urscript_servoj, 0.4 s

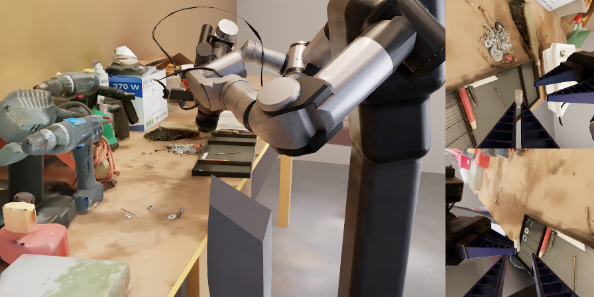R joints -32 -47 -2 -91 -100 89 -80, 395 -163 139, 15 82 -56, 21 -58 -79, 35. L joints -55 36 -44 -99 79 51 43, 387 -120 120, 15 -81 -56, -21 -58 79, 8. Camera 289 1148 459, 5 -95 -31, -100 -5 0
servoj([-0.5508, -0.8263, -0.0298, -1.5836, -1.7460, 1.5620, -1.3937]) # right
rq_move(168) # right
servoj([-0.9606, 0.6293, -0.7742, -1.7351, 1.3775, 0.8892, 0.7488]) # left
rq_move(236) # left

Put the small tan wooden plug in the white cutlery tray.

servoj([-0.5580, -0.8163, -0.0150, -1.5836, -1.7369, 1.5536, -1.3832]) # right
rq_move(169) # right
servoj([-0.9562, 0.6260, -0.7715, -1.7343, 1.3786, 0.8852, 0.7524]) # left
rq_move(255) # left
